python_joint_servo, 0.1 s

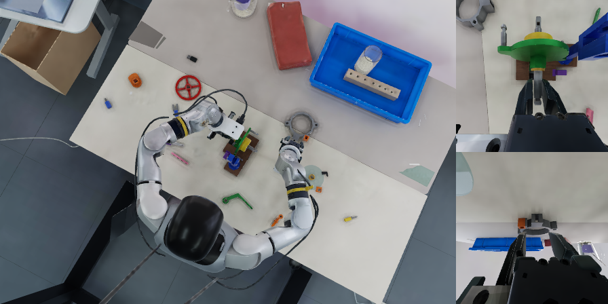R joints -61 -48 58 19 -78 -33 39, 404 -160 51, 64 -3 -77, 5 100 0, 37. L joints -82 42 -79 27 -34 18 -64, 327 41 79, -5 -48 -88, -99 13 -2, 12. Camera 49 -72 1468, 16 7 -98, 40 -91 0
right.servo_j([-1.070, -0.844, 1.016, 0.337, -1.367, -0.578, 0.679])
right.gripper.move(0.037)
left.servo_j([-1.427, 0.734, -1.377, 0.463, -0.596, 0.316, -1.112])
left.gripper.move(0.012)

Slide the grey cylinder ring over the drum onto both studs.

right.servo_j([-1.106, -0.783, 1.060, 0.499, -1.431, -0.599, 0.529])
right.gripper.move(0.036)
left.gripper.move(0.000)
